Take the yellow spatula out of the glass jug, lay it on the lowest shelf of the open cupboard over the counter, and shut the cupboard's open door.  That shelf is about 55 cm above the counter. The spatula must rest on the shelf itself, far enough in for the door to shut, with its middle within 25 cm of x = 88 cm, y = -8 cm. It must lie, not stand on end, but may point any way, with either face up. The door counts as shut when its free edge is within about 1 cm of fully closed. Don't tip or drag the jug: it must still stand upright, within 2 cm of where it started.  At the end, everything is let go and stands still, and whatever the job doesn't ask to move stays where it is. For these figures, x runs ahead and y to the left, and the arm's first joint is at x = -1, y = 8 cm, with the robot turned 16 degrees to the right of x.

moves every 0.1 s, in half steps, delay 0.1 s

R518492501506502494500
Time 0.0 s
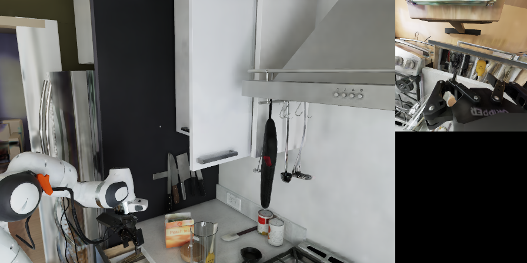C513 R433683503512599491429515569088e377576406

R534482500513504489500
R570464499525510477493
R598448493536514468493
R617438488542518462491
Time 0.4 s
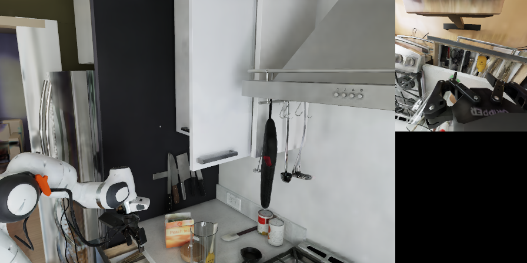C513 R439681505516599498432513572084e376577405

R619432482544518458500
R619432480544520458492
R615432479544520458495
R615434481544518458492
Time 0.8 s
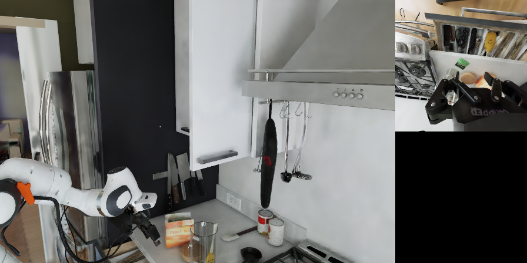C513 R457672505535592517440508580074e370578400

R615434483544518458500
R615436483544518458492
R615436485544520460500
R613438487542520460493
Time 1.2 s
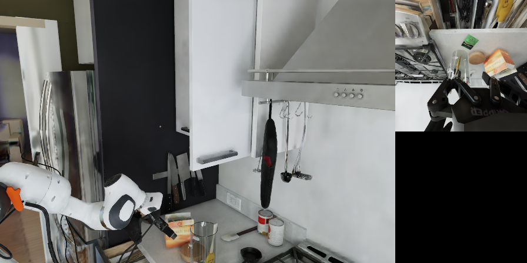C513 R475661504555576534449499586065e365580402

R611440491542518462500
R604446495538516464493
R598454499536514468500
R584462500531512473495
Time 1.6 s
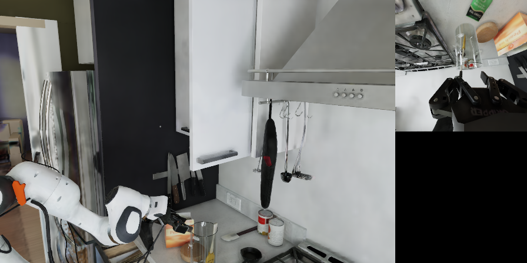C513 R492652502572554542456489589056e363581417

R572464501527512479500
R554468507521508485500
R540472510515506489500
R523478511510502492500
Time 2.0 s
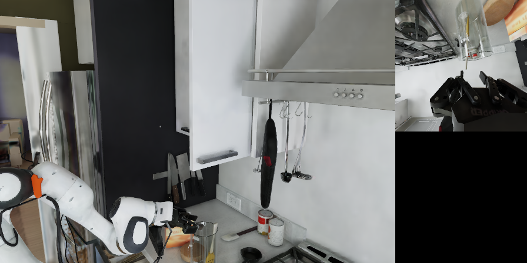C513 R502648501580541544459483590053e366582431

R516482511506502494500
R510486508
R510488508
R508488506
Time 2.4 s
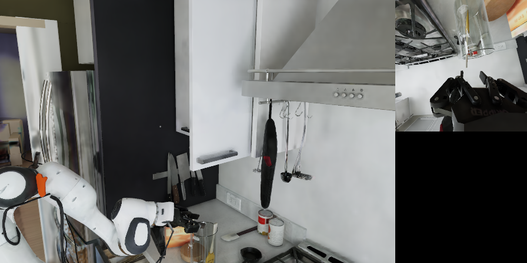C513 R503648502581539545459482589053e368582433

R508486504
R508488504
R506492502
R502496502
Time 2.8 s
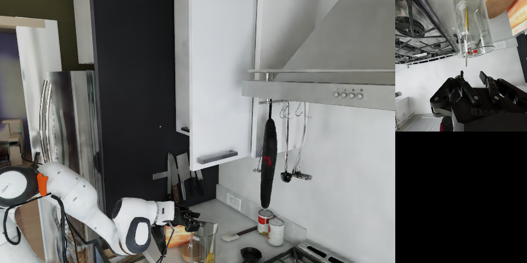C513 R504646503581537545459481589053e368583434

hold
hold
hold
R508506502
R516514505
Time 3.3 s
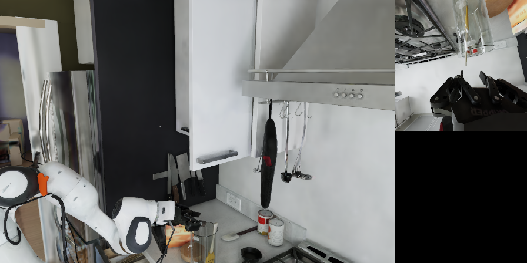C513 R504646503581537545459481589053e368583435

R533528512
R547538516
R559544523500498500494
R567542527498496500494
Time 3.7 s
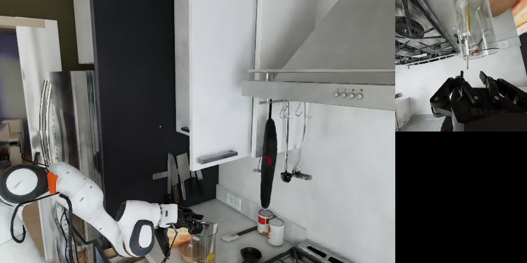C513 R508650504582537544461481590052e373584440

R563532529498496500493
R557522531
R541508526
R529502521
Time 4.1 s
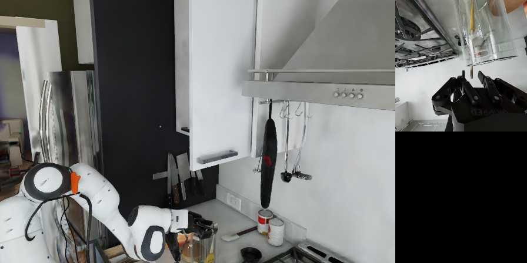C513 R517657507582538543461481590044e384584446

R515496515498496496482
R508494510498496496482
R504494506498496496486
R502494504
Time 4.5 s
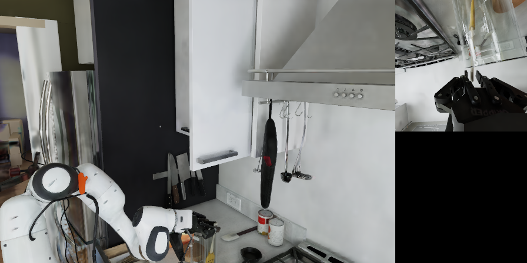C513 R519658509581538544460480590028e388585447

R502494502
R502494502
R502494502
R500496502
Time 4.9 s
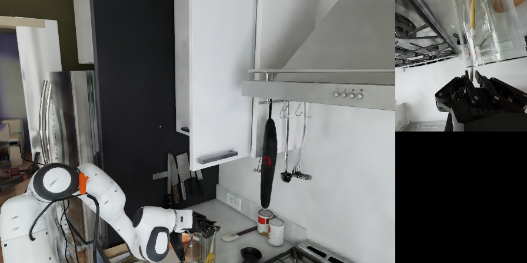C513 R519657509581537545459481589026e389585447

hold
hold
hold
R498502500500500502473
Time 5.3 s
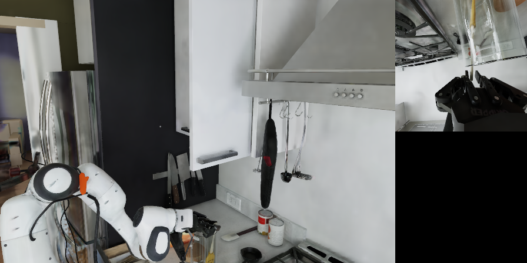C513 R519657509581537545459482589026e389585447

R498500500500500502473
R498500500500500500477
R498502500500500500487
R498502500500500500491
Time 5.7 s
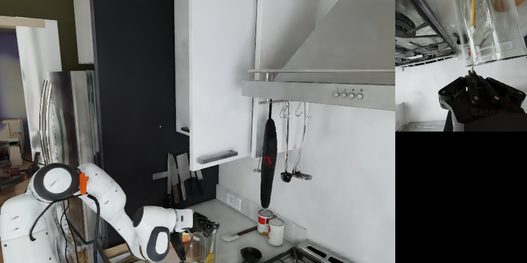C513 R519657509581537545459482589008e389584446

R498502500500500500491
R498500500500500500491
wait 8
R490482504496500498491
R477462511492498494491
R455430522485494487491
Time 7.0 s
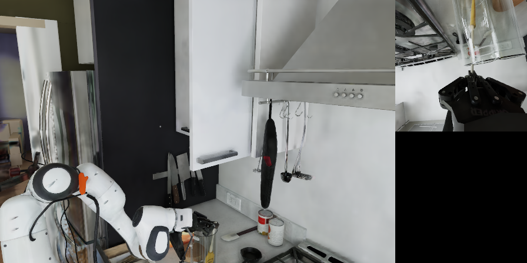C513 R519655510581536546458482589008e388584446

R440406531477492481491
R432386533475492479491
R430376531473494477491
R439368521475496479491
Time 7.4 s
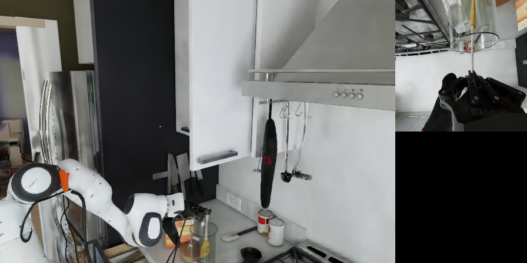C513 R510641516581533548452492587008e376583440

R451362514477498483491
R466354506481500487491
R478352503484500491491
R488362501490502496491
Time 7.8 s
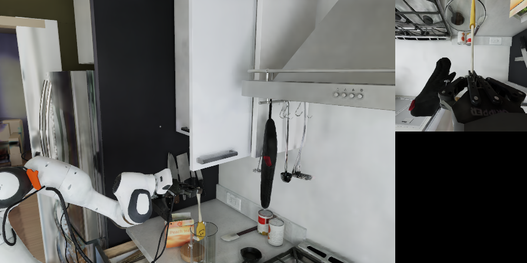C513 R502620519583529548449503586008e362584432

R494374502492502498491
R504408502506510506491
R510436500517516513491
R516458499529520519491
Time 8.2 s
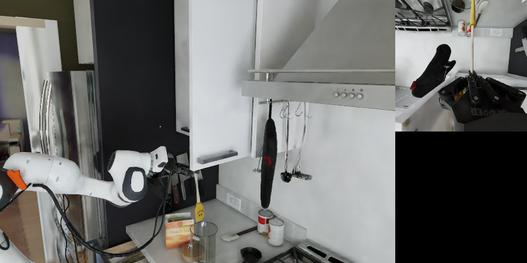C513 R500600520584527547450502587008e358584424

R520466497537524522491
R522468497539526524491
R524466497539528524491
R524466499539528524491
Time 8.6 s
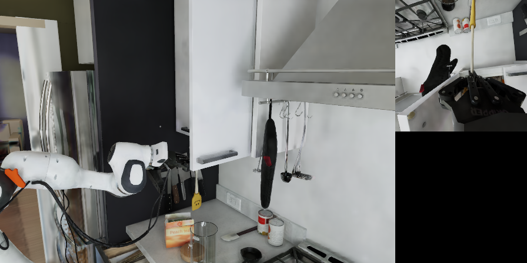C513 R501593520585527545459480589008e358584426

R522464499541528522491
R524464497541528522491
R524466497541530524491
R524466497541530524491
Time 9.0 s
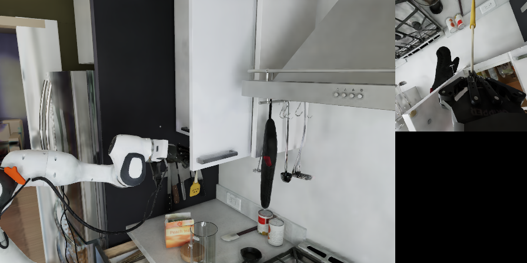C513 R503587520587527541472457586008e356586429

R524464497541528524491
R524464497541528524491
R526466497541528524491
R526466499541530524491
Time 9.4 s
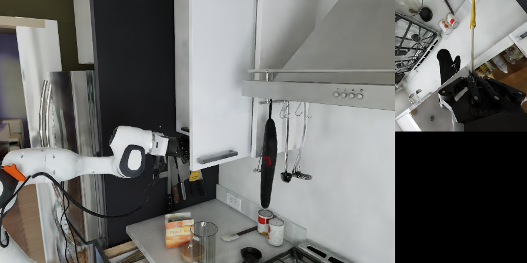C513 R504581520588528537488436576008e356588434

R526466499543530524492
R526466499543530524491
R526464499543528524491
R526464497543528524492
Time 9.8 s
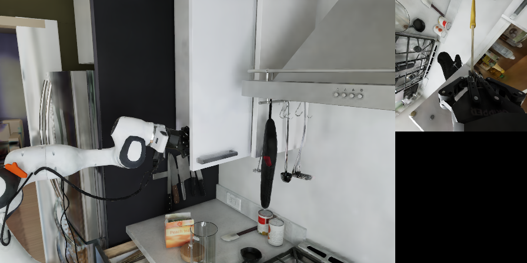C513 R506574520589530533506419558008e356589439

R528464497543528524491
R528464497543530524491
R528466499543530524492
R528466499543530524491
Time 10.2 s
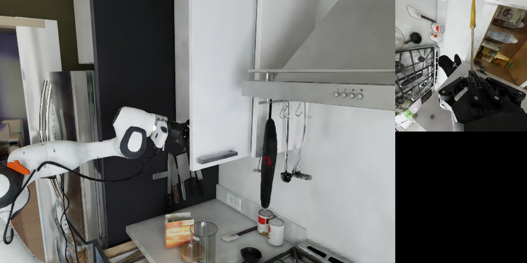C513 R508569519589533530519410540008e358590442

R528464499543530524492
R528464497543528524492
R528462497545528524492
R526476497531522518492
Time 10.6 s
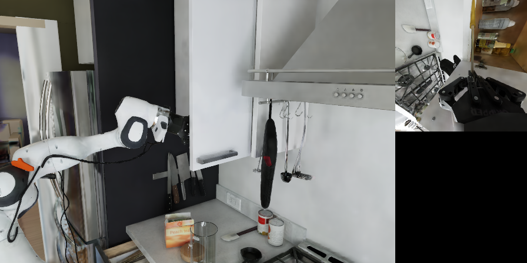C513 R509563520589536528533407516008e361591446

R522488499517516513492
R520500499510510508492
R518504499506508506492
R518506497504506506492
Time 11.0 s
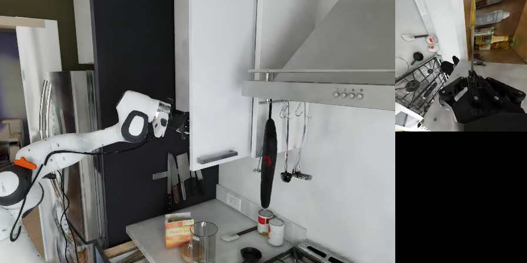C513 R510560520589537526537407506008e363591449

R520504495502506504492
R518502497502506504492
R512500499
R506500500
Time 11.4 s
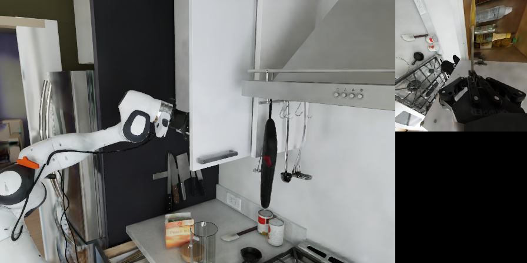C513 R512560519589539524539408504008e365592450

hold
hold
hold
hold
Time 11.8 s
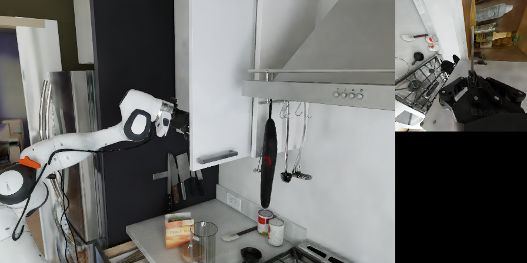C513 R513560519589539524540408503008e366592451

hold
R523504517
R546504534502496500492
R570504549
R566496539
R568490543502496496492
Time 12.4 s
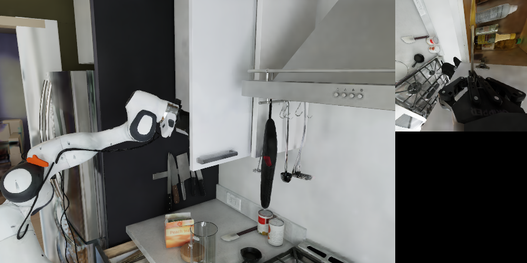C513 R518563524588541525541409503008e371591452

R568486551502494496492
R573486564502492494492
R558484551502492494492
R553484555500488494492
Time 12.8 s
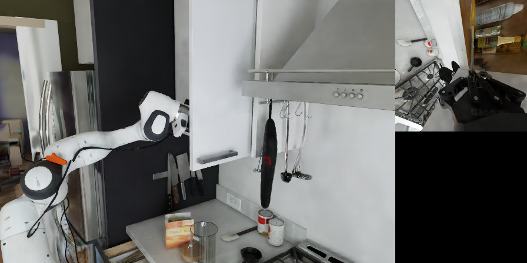C513 R528564531587542527542409504008e383590455

R549486566500484494492
R550488580498480492492
R541488562496484492492
R541490564496482492492
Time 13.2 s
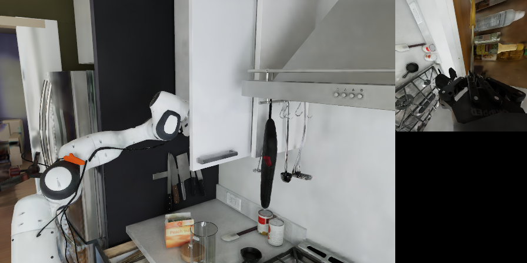C513 R535565540585541534542410505008e394591456

R541492574494478492492
R540496584494476492492
R537498570494480492492
R535508562494486494492
